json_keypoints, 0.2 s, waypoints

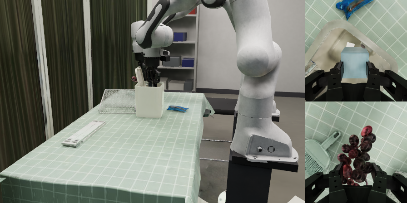R 627 -323 151, -9 -5 -99, -53 85 1, 48. L 483 -70 152, -1 0 -100, -74 68 1, 38. Camera 59 1199 446, 31 -91 -27, -95 -32 0
{"right": {"points": [637.8, -317.8, 270.3, 645.0, -352.4, 150.6, 609.1, -294.5, 151.1]}, "left": {"points": [484.5, -69.7, 272.2, 461.3, -50.2, 152.5, 504.4, -89.6, 152.0]}}

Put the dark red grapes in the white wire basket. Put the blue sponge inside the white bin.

{"right": {"points": [637.8, -317.8, 270.1, 642.4, -348.2, 150.5, 611.7, -298.6, 150.9]}, "left": {"points": [488.6, -76.2, 241.5, 481.1, -69.7, 121.5, 496.1, -83.3, 121.6]}}
